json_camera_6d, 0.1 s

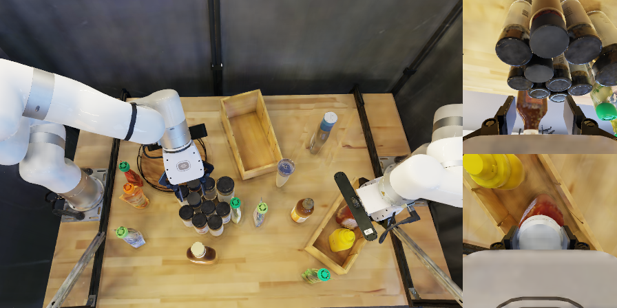R 380 157 854, 0 43 90, -32 -86 40, 51. L -111 113 849, 17 85 50, 96 -26 12, 59. Camera 984, 0 -43 -90
{"right": {"position": [0.380, 0.157, 0.854], "rotation": [-0.948, 0.286, -0.137, -0.317, -0.858, 0.403], "gripper": 0.051}, "left": {"position": [-0.111, 0.113, 0.849], "rotation": [-0.237, -0.462, 0.855, 0.957, -0.264, 0.122], "gripper": 0.059}}

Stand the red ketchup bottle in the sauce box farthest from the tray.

{"right": {"position": [0.380, 0.157, 0.854], "rotation": [-0.948, 0.286, -0.138, -0.317, -0.858, 0.403], "gripper": 0.010}, "left": {"position": [-0.112, 0.120, 0.861], "rotation": [-0.239, -0.462, 0.854, 0.957, -0.260, 0.127], "gripper": 0.057}}
